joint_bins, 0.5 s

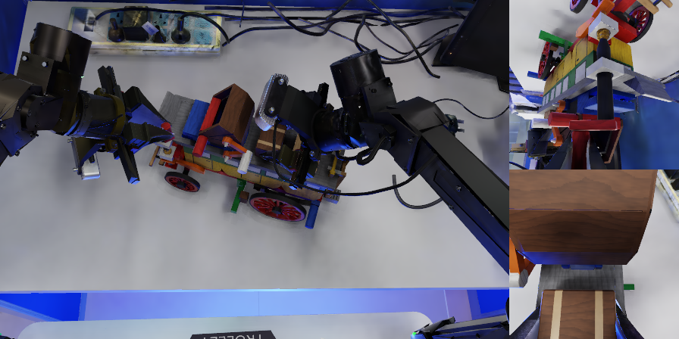R joints 24 87 71 -38 -31 -38, 319 -68 183, 22 67 -71, 95 -32 -1, 50. L joints -20 86 80 -52 34 -134, 314 87 228, 18 -67 -72, 97 26 0, 13. Camera -4 10 856, 38 -7 -92, -4 -100 6

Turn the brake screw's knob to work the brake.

128 128 128 128 128 128 25 142 128 128 119 135 143 0
